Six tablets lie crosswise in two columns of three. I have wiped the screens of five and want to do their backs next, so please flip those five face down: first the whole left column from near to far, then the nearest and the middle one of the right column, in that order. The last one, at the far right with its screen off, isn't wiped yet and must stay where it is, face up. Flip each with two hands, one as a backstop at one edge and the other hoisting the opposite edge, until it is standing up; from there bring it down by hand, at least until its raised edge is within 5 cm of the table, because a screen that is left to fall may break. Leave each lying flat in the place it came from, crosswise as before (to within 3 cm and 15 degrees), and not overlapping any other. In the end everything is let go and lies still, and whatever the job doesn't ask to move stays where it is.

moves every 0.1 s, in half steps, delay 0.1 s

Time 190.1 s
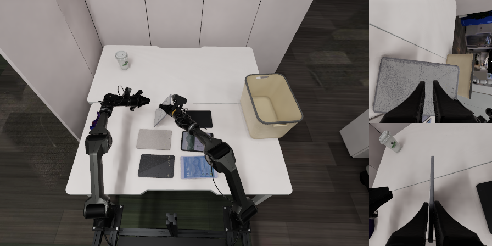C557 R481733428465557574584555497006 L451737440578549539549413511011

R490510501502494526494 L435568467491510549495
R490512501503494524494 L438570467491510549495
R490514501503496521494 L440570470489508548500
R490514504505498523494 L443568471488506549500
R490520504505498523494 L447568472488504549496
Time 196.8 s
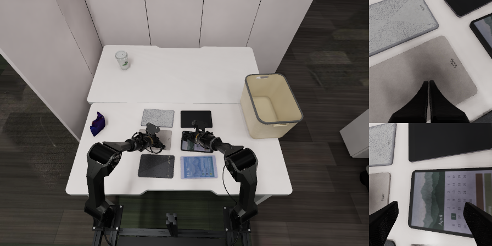C557 R517757391479585549596527493090 L466764391527579555587504451002

R547516438478494485500 L556498440512532495500
R550516433477492483500 L558498436516540496500
R538514449482494486500 L543498452510530496500
R538514449479492489500 L546498450512532495500
R541516444476490489500 L551498443510534493500
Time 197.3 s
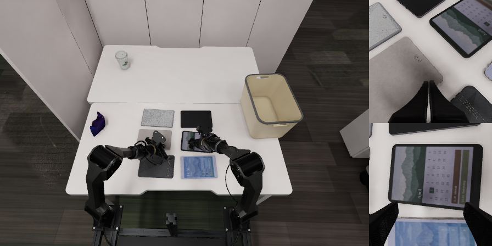C557 R525758380485591538598517497090 L476764381540574553574508433001

R545520437472488487500 L555498436512540492500
R543524434471486489500 L554500434510542491500
R528518453478490493500 L537498455506528492500
R523518460478490496500 L531506460503526489500
R520518463476488498500 L530514462502524485500
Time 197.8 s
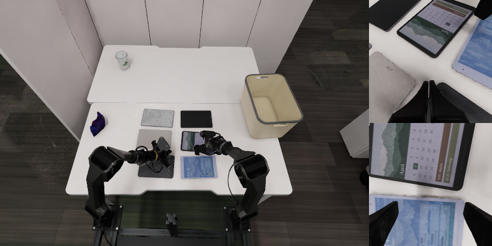C557 R533761371489596524599511503090 L485763372555569547556512418001

R517516468479490498500 L523516466499520487500
R513518469479490500500 L518522467496520484500
R511520474479490500500 L513524472495518486500
R510522475479490500500 L511524474494518484500
R507518480483492499500 L508522473494514487500
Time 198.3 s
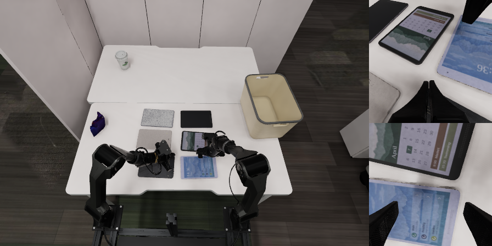C557 R536763366488598513599511510090 L490764368567563539544509410002

R504516483484494501500 L507520475491514487500
R503514486484494501500 L507520478491514487500
R502516485482492501500 L508520476489516485500
R504516483482492501500 L511518479491516484500
R502514485484494501500 L511510485494512487500
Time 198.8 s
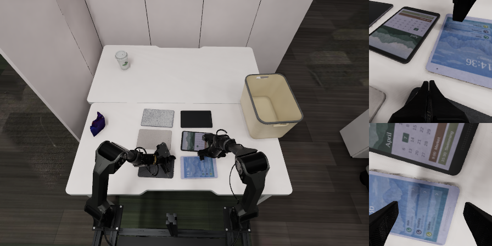C557 R538765365487599505598512515090 L491768364575559529534504406002

R501510489490496501500 L508504490495506491500
R496508493493500501500 L505502493495502494500
R496506493493500501500 L504502496495500494500
R497506494493502501500 L504502496495498494500
R497506494493502501500 L503502494496498496500
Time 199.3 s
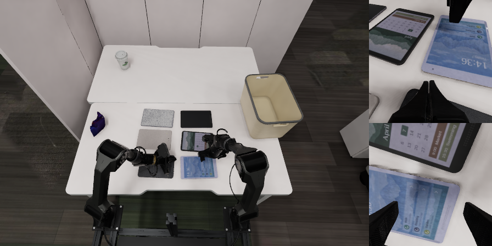C557 R538765364487599502598512517090 L492769364578557526530502405002

R497504494 L502502496
R499502496
hold
hold
hold
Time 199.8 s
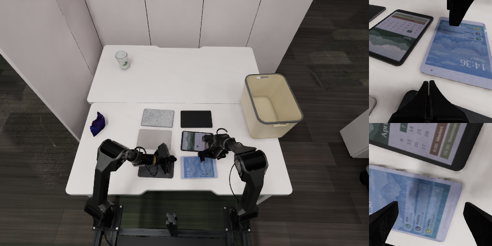C557 R538766363487599499598513516090 L493769363579556525530500405002

hold
hold
hold
hold
hold
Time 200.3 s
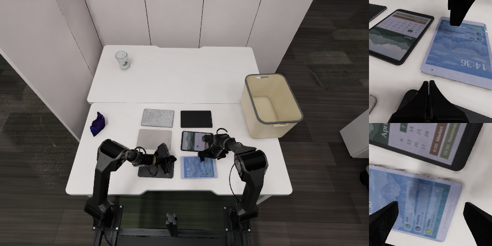C557 R538766363487599499598513516090 L492769363579556526531500405002

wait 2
R506510500 L513498499
R513522499 L527496500499502499500
R511526498 L527504500
R507526496 L521512502
R502522496 L511518506
R499518499 L510516508
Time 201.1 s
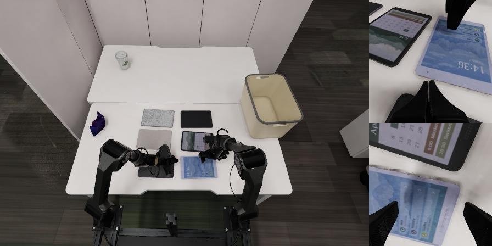C557 R539769363487599498598513516090 L495771362579556524531497405002

R494516497 L512512508
R493516495 L512512508
R492514497 L511512506
R490512495 L510514505
R490510495 L510516502501502504500
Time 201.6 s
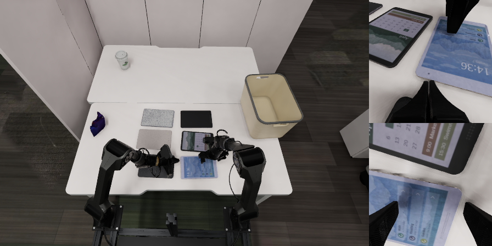C557 R539772363487599498598513516090 L496772363580554525531498405002

R490508495 L510518499500502506500
R490508495 L510520499500504508500
R489510494 L510522496500504508500
R482510495 L509524495500504508500
R475510496501498501500 L508524490500504508500
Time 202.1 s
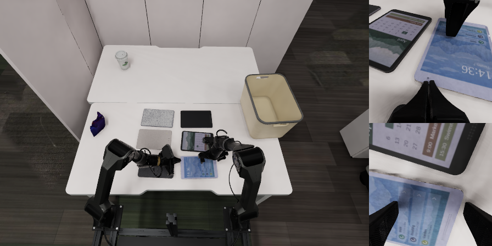C557 R539772363487599498598513515090 L499772363581553525530498405002

R459508497504496504500 L514522482498508507500
R446506500505494506500 L521518475500510506500
R446500503511494506500 L521518475500510506500
R444492507515492505500 L522518474500512506500
R444482507524490505500 L521518475500512506500
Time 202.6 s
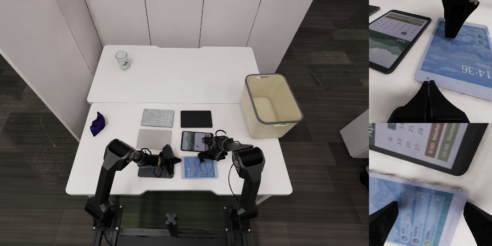C557 R538772363487599499598513515091 L499772363581553525530498405002

R444472507531490507500 L521518475500510506500
R446464509541486509500 L521518475500510506500
R446456509548484511500 L521518475500512506500
R446456509555482512500 L521518475500512506500
R444456510559480514500 L521518475500510506500
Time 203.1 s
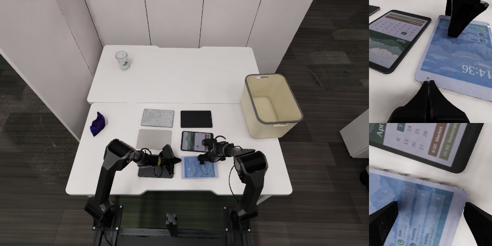C557 R538770363488598515598509519091 L499772363581553525530498405002

R444458510559478514500 L521518475500510506500
R443458512559476514500 L521518475500512506500
R440464509559472514500 L522518474500512506500
R439470507560468513500 L521518475500512506500
R436468507562466514504 L521518475500510506500
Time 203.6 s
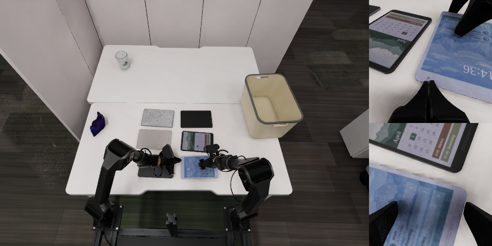C557 R538769361482589541597508524091 L499772364581553525530498405002

R433464507563464516500 L522518474500510506500
R432458505557462518500 L522518474500512506500
R432452505550462519500 L522518474500512506500
R437448511533472524493 L521518475500512506500
R443448514517482528493 L520518474500510506500
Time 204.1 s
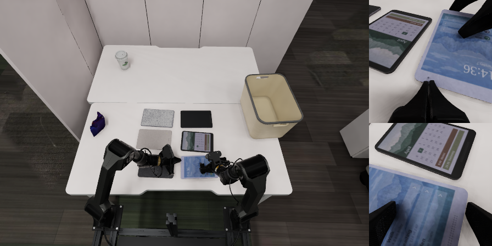C557 R538767361474574562595508530095 L499772364581553525530498405002

R451450518504492534485 L520520474500510506500
R457450521498496537488 L518522475500510506500
R455450519498492540487 L515524475498510507500
R451450518501486543492 L514524474498510507500
R453456508499480544493 L511526476497510508500
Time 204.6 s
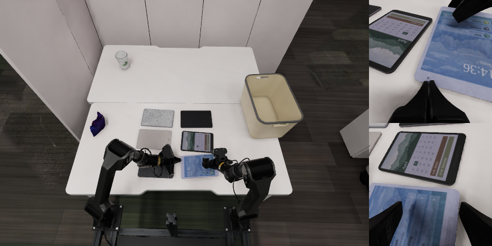C557 R539764364467571562594527519077 L499772364581553525531498405002

R453460499499474544500 L508526476497508508500
R458464492498472545500 L504528480498508510500
R462468488498472545500 L501528483498506510500
R462472486498474537500 L501528483498506510500
R467474487501478531500 L498528483498506510500
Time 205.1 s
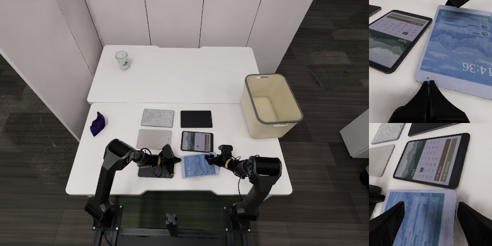C557 R540761366449565556585549520073 L499772364581553525531498405002

R469474487502480528500 L495528486497504511500
R474476489502482528500 L494530487497504511500
R478476491502484528500 L491530487497502511500
R476478492502486523500 L491530487497502511500
R473478492503488519500 L492530488497504511500
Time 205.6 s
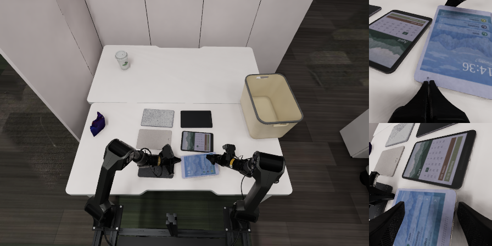C557 R541760366438559552577560523072 L499772364581553525531498405002

R473480492504490513500 L491530487497504511500
R473480492505492512500 L491530487497502511500
R473480492505492512500 L492530488497502511500
R472480490505492512500 L491530487497504511500
R473482492504492510500 L492528488497504511500
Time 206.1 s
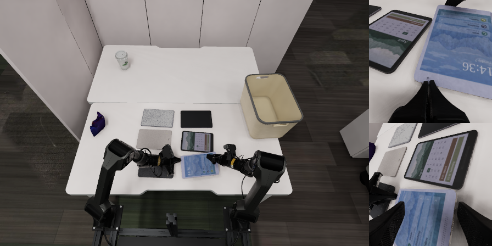C557 R541760366437558551575562523072 L499772364581553525531498405002

R475484490504492510500 L492528488497502511500
R475484490504492510500 L492528488497502511500
R475486490502492509500 L492528488497502511500
R475488490501492507500 L492528488497502511500
R476488489501492507500 L492528488497502511500
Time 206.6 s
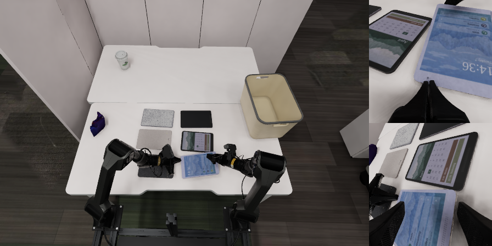C557 R541759366436557552575562523072 L499772364581553525531499405002

R479480492495492521500 L491526490497502511500
R483472494487490533500 L491524490497502508500
R485464495480492543495 L490522492497502508500
R483460494477492546495 L490520492497502508500
R475454490477494546494 L490518492497502508500
R469450487477494543500 L489518494498502510500
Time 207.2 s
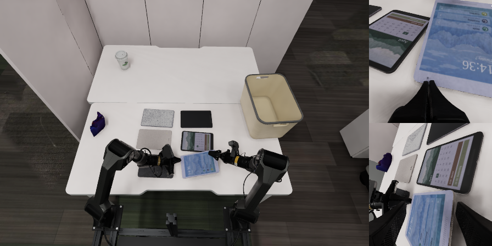C557 R542754368426547547561578517068 L499772364581553525531498405002

R455442484480492535494 L492516494500502508500
R447436483483494526500 L492516494498502507500
R441430489486496518494 L492514494498502507500
R439426493489498515500 L492514494498502507500
R436430496489500518494 L492512497498500507500
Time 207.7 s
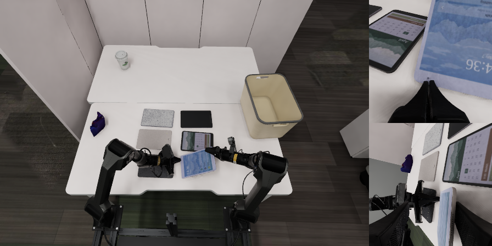C557 R532743365416537539543590509059 L498772364581553525531498405002

R436434499489502518500 L493512495498502507500
R436440501489502521494 L492512494498502507500
R436442504489502521500 L492510494498502507500
R440452506491502519500 L492510497498502507500
R444458507494504517500 L492510497498502507500
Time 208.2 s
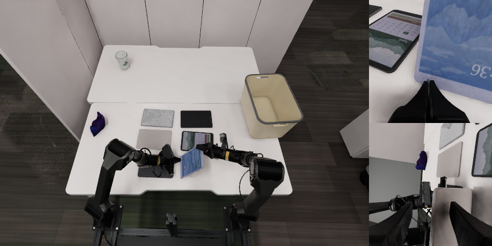C557 R519732364411529534532595502051 L498772364581553525531499405002

R451468509494504514500 L492508497500500506500
R458472511495504513500 L493506498
R470478511495506510495 L496504498
R481482512497506508495 L496504498
R490486512498508504500 L497504500
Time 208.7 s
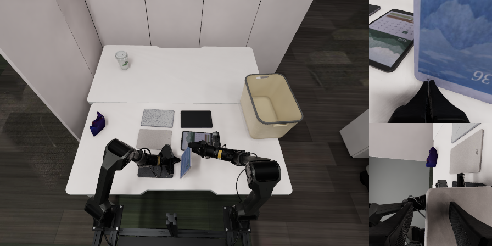C557 R509727363408522532523597497048 L498772364581554525530499405002

R494490511500508503500 L497502500
R492492512499506501500
R492494512
R494496514 L494484500
R497498514501506499500 L490468501501496501500
